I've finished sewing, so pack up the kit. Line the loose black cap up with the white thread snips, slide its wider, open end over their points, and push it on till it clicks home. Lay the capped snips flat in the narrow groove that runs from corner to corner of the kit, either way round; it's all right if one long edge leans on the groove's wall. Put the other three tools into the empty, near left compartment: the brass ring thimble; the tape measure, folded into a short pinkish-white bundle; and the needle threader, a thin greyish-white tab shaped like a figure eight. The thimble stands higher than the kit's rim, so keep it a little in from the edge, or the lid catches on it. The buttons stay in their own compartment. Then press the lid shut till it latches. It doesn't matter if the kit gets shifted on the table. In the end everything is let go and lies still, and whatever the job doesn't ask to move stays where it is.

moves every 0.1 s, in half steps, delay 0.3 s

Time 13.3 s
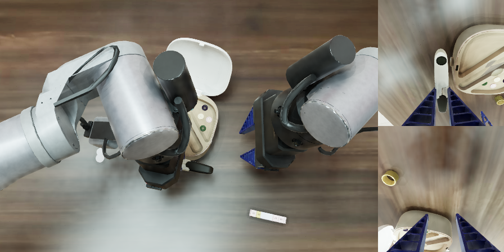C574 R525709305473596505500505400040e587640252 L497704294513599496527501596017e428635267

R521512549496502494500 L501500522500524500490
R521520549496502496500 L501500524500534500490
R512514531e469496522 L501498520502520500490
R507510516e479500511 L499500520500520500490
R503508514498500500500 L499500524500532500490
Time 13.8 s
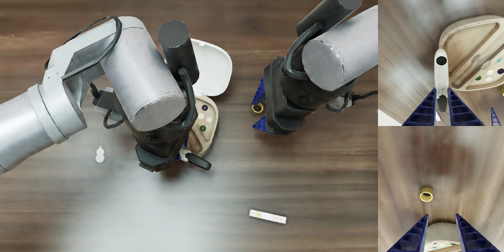C574 R531712319478597502500501400040e580636260 L497704299512599492552501585017e432631270

R503504512 L500498532502534502490
R496500504 L500500530500536502490
R496502498 L499500528500536500490
R496502498 L497500528500532500490
L499500518500520500490
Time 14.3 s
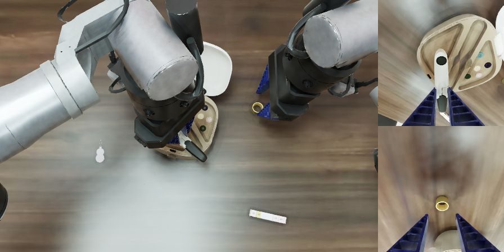C574 R533713323478598501499501400040e576635263 L497704305509599490574500567017e438627274

L501504514500510502490
L501508514500510502490
L501506514500508500490
L499506514500508500490
L499506512500508500490
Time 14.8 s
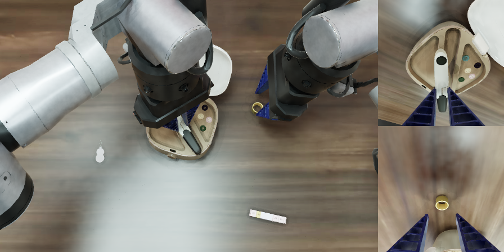C574 R532713323478598501499501400040e576635263 L498704310506599488585501552017e446623276

L501506512500508500490
L499504510
L500502504
hold
hold
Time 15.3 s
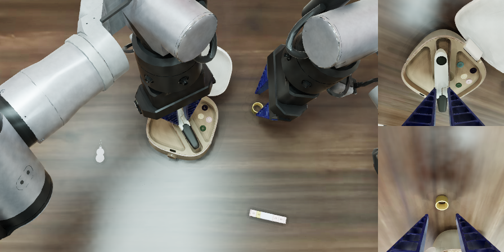C574 R532713322478598501499501400040e576635263 L497706313506599488589500546017e451622276

hold
R500506500 L502508502
R498512500 L502516502
R500514500 L500516502
R500512500 L498514502
R502510502 L498512502
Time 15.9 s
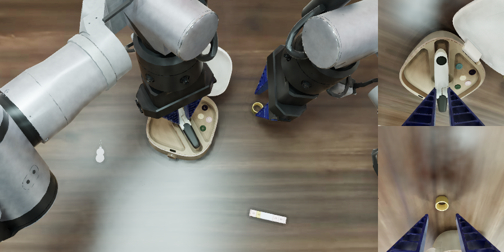C574 R532714322478597501499500400040e576635263 L498707313506599488589500546017e452622276

R502508500 L498512500
R502508502 L496514500
R502506502 L496510500
R502506502 L498508500
R502504502 L498510500
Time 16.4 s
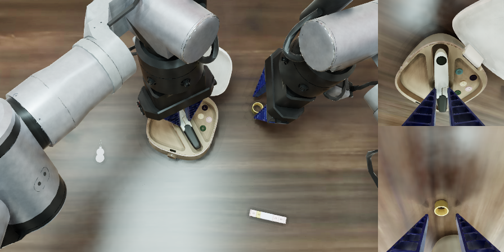C574 R532717322478597501499500400040e575636263 L498710313506599488589500546017e454623275

L498504500
L496502500
L496502500
L496502500
L496502500
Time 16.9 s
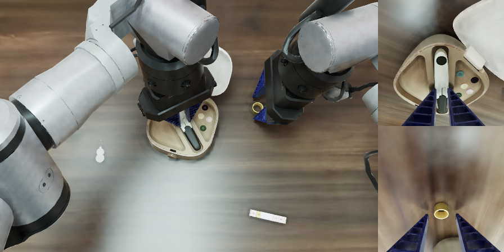C574 R532718322478597501499500400040e574636263 L498711313506599488589500546017e455623275

L496502500
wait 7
R500504500 L498502500500500500514
R500508500 L498502500500500500507
R500508500498500500460 L498502500500500500505
R500504500498500500460
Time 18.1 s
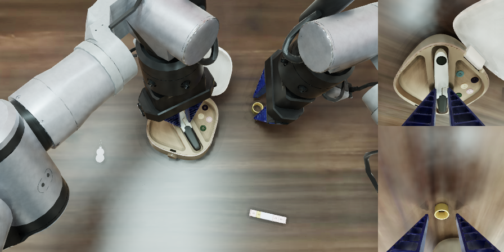C574 R532718323478598501499501400040e574636263 L498711313506599488589500546018e455623275

R500498502500500500474
R498498500500500500482
R498498500500500500482
R502500500500500500482
R502488500 L500492500
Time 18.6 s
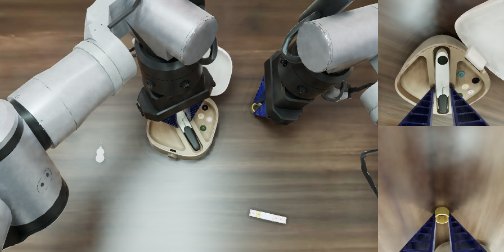C574 R532719323478598500499500400019e574636264 L498711313506599488589500546024e454623275

R500476500 L500482500
R500458502 L502464502
R500446502 L506452502
R500464504 L508466502
R498488502 L508486500
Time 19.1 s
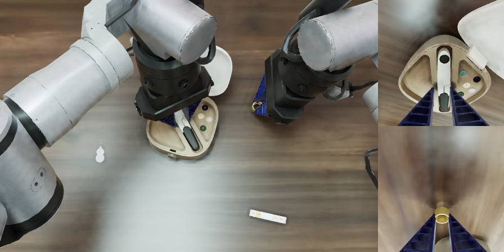C574 R532715322478598500499499400019e575635264 L497708313505599488589501546024e453623275

R500498500 L506494500
L504496500
L504496500
L506496500
L504496500
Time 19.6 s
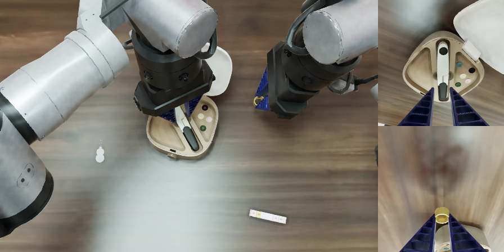C574 R532710322478598500499500400019e577634264 L497704313506599488589501546024e450621276

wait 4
R478494493500498500490 L472502493502508502506
R455488488500494500490 L443502485504516502506
R447488487500492500490 L433508481504516502500
R449488487502492500490 L437508479506518502500
R447486485502492500490 L433506479506520502500
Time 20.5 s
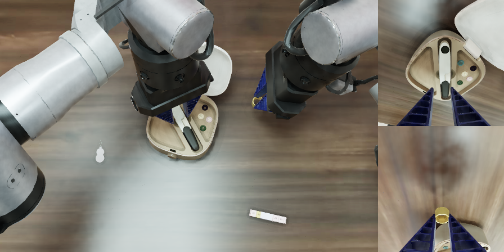C574 R528709321478598500500500400019e576634264 L492704312505599489591500542029e445622276

R447486487500492500490 L437506481504518502500
R447488489500494500490 L439510481504516502500
R447488487500494498490 L433514479506518502500
R449490485500492498490 L437516481504516502500
R447492487502492500490 L439518481504516502500
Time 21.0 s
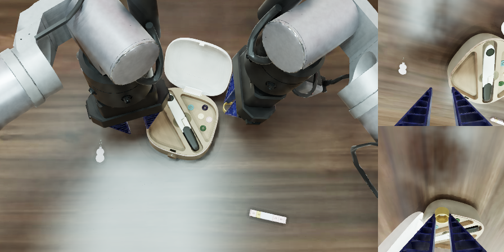C574 R515706318478598499505500400019e570635266 L476705308503600493596499527029e426624273

R445494485502494500490 L435520481506518502500
R447494485500494500490 L437520479504516502500
R441498485500492500490 L443520481504516502500
R435502483500492500490 L439522483506516502500
R451500486500494500490 L457516484502510502500
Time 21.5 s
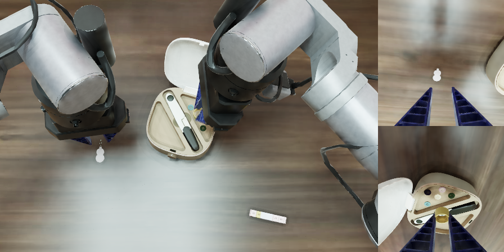C574 R502703314478598498511500401019e563635267 L460709303501600497599499512029e412624267

R457516490 L473510487500506502500
R455528490502496498490 L482508495502506500500
R461522486 L482508495
R488516497 L492504496
R498518502e504494506
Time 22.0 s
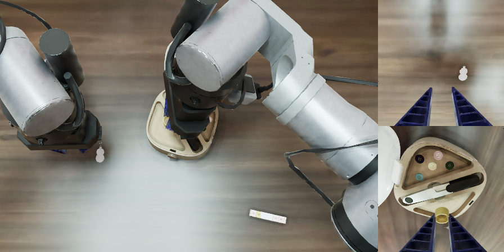C574 R489706310479598496515500401019e555635269 L450712301500600500600500502029e404624262

R498516500e506492506
R504512502
R502508500
R500508500
R500506500500500500514
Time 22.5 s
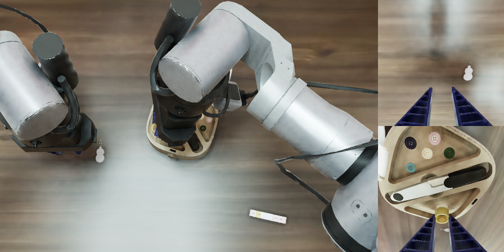C574 R487710310479598497516500401019e552634269 L449712300500600500600500502029e403623261

R500504498500500500508
R498504498500500500506
hold
hold
hold
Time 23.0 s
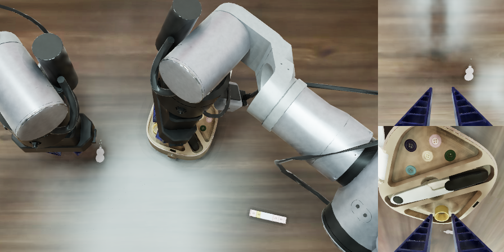C574 R487710310479598497515500401028e552635269 L449712300500600500600500502029e403623261

R500490498
R500480500
R502484502e513484511
R500484504e513482511
R504484504
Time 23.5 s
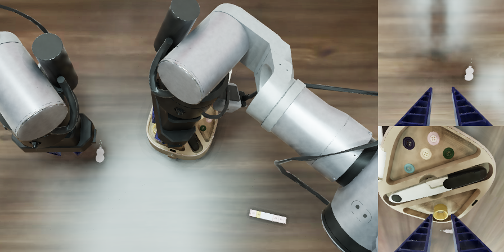C574 R487709309479598497516500401028e553634269 L449712300500600500600500502029e403623261

R500482502
R502484502
R500482502
R500482504
R500484504
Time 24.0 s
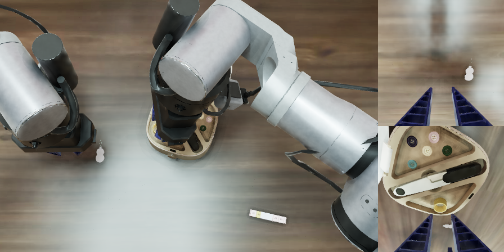C574 R487706310479598497516500401028e554632271 L449712300500600500600500502029e403623261

R500490504
R500494502
hold
hold
hold
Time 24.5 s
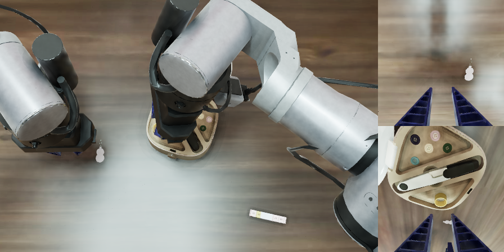C574 R487703310479598497516500401028e556632271 L449712300500600500600500502029e403623261

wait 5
R525504483500506498500
R548510465500510494500
R556516457500510494500
R550514455500508494500 L510504499
R556514453500510492500 L520506501
R552514455500510494500 L526506501
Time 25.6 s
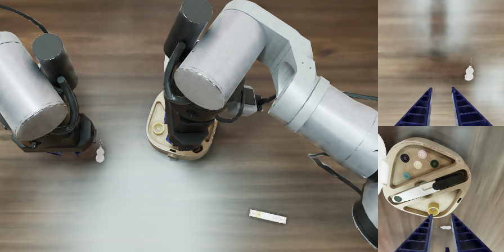C574 R495704305481598498509500400028e563634268 L449712300500600500600500502029e404624261

R552514455500510494500 L524506503
R556514455500510494500 L524508503500502500500
R554512455500510494500 L522508503
R554512455500510494500 L522508503
R554514455500510494500 L524510501
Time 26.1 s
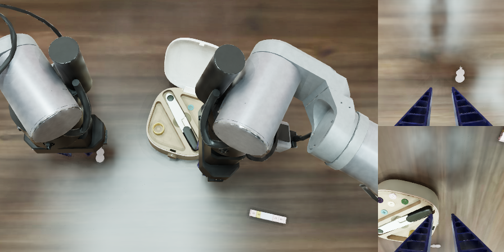C574 R510707293488599500497500400028e577637260 L455714300500600500600500501029e407626263

R554514457498510492500 L522512501
R554514455498510492500 L516516503
R554514455500512494500 L514518503
R552514455500510494500 L512518501
R550516457500510494500 L508516500
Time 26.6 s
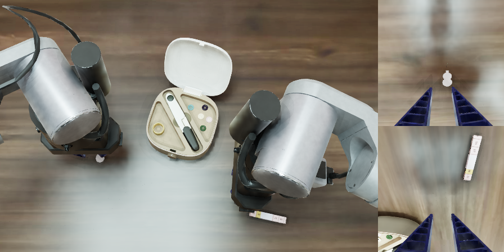C574 R523709284493600500488500401028e588638252 L460717300500600501600500501029e411628264

R548520459500510494500 L502516500
R534518468498506496500 L500512500
R521512477498504498500 L502506500
R519510483500504498500 L502506500
R511506489e512492495 L502506498500500500471
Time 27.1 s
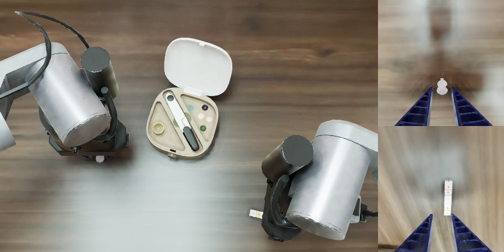C574 R536713274499600500479500402028e597638244 L461721301500600501600500501029e413630264

R504504494e506492502 L500506498500500500471
L500504496498500502484
L500504496498500502488
L500504496500500500488
L500504496500500500488
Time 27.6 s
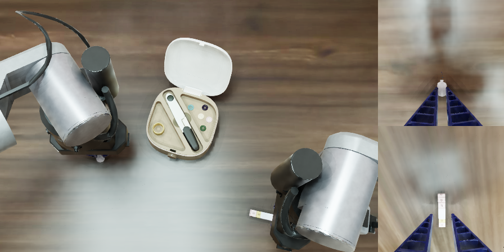C574 R538714273499600500478500403028e599637242 L461721301500600501600500501013e413630264

L500494496
L500484496
L500484498
L502484502
L502484500
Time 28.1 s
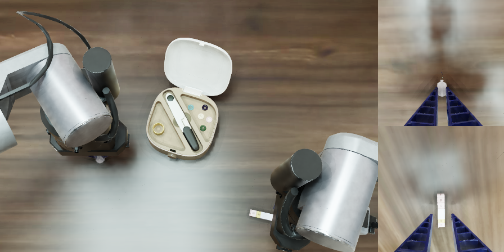C574 R538714272499600500478500403028e599637242 L461720300499600501600501500013e413629264

L502482502
L502482502
L502484502
L502484502
L502486502
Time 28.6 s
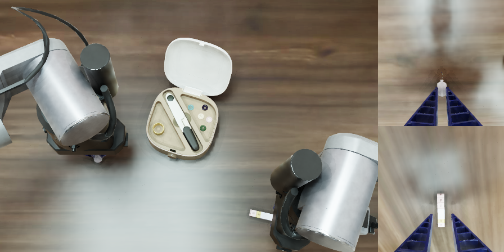C574 R538714272499600500478500403028e599637242 L461716300499600501600501500013e412628265

L502490502
L502496500
Le504508496
hold
L506498500
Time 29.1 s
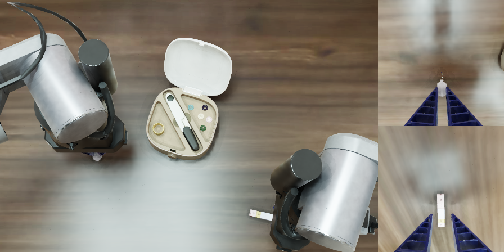C574 R538714272499600500478500403028e599637242 L461714301500600501600500500013e411627265

hold
hold
hold
hold
hold
